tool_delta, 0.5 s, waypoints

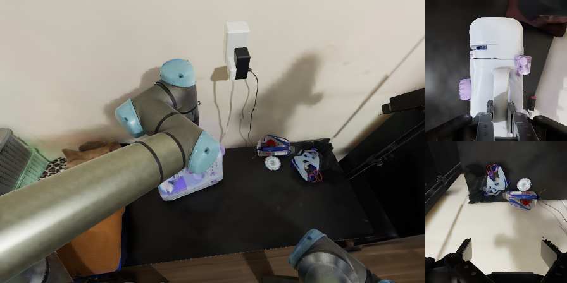R 422 322 299, -1 88 48, -100 3 -6, 87. L -78 584 359, -1 100 -1, -37 1 93, 20. Camera 852, 0 84 55, 100 0 0

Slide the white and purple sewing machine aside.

R500500500500500500501 L584477497499499433480
